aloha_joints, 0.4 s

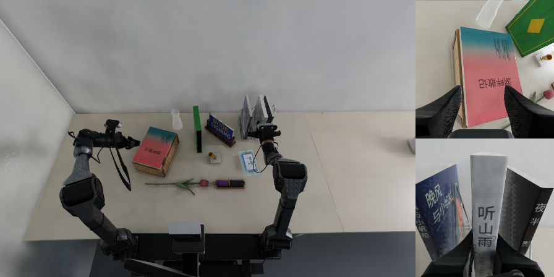R joints -5 120 -58 -10 -48 9, 547 -319 143, 98 3 -19, 3 -100 -2, 18. L joints 20 105 -78 -46 63 59, 416 303 187, 40 -52 -76, -40 -84 37, 55. Camera -100 -24 1043, 53 -2 -85, -2 -100 1
[0.347, 1.829, -1.364, -0.795, 1.103, 1.029, 0.55, -0.087, 2.099, -1.015, -0.179, -0.831, 0.151, 0.18]

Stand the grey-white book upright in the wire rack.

[0.347, 1.829, -1.364, -0.795, 1.103, 1.029, 0.56, -0.079, 2.156, -1.096, -0.172, -0.816, 0.139, 0.00]
